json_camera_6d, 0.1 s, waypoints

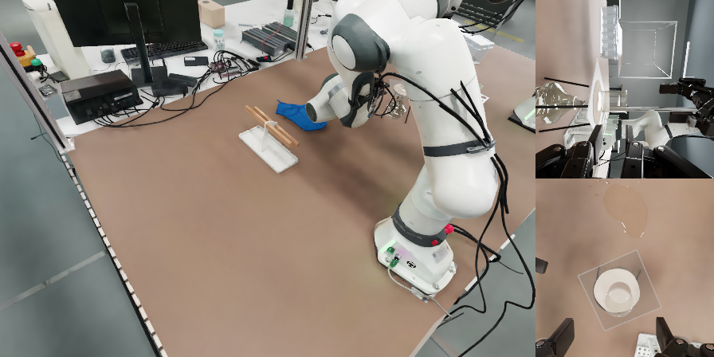R 571 -451 1124, -6 65 76, 58 -59 56, 86. L 441 -340 1133, 85 -35 39, 7 -66 -75, 27. Camera 774, 7 -65 -76
{"right": {"position": [0.571, -0.451, 1.124], "rotation": [-0.811, -0.476, 0.340, 0.581, -0.591, 0.559], "gripper": 0.086}, "left": {"position": [0.441, -0.340, 1.133], "rotation": [-0.519, -0.664, 0.537, 0.067, -0.659, -0.749], "gripper": 0.027}}

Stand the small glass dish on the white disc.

{"right": {"position": [0.573, -0.449, 1.125], "rotation": [-0.812, -0.476, 0.337, 0.579, -0.589, 0.563], "gripper": 0.086}, "left": {"position": [0.440, -0.341, 1.133], "rotation": [-0.518, -0.666, 0.537, 0.070, -0.658, -0.750], "gripper": 0.026}}
